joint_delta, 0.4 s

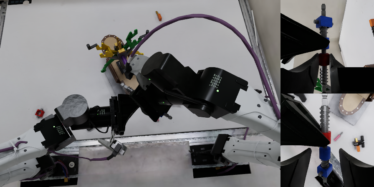R joints 57 70 75 -59 -1 8, 146 -60 226, 29 51 -81, 78 -61 -10, 56. L joints -58 62 28 24 29 94, 151 -35 223, 5 -99 -15, -1 15 -99, 21. Camera -30 -28 804, 33 -1 -94, -7 -100 -1

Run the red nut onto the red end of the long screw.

R500500500500499500444 L500500500500500500479
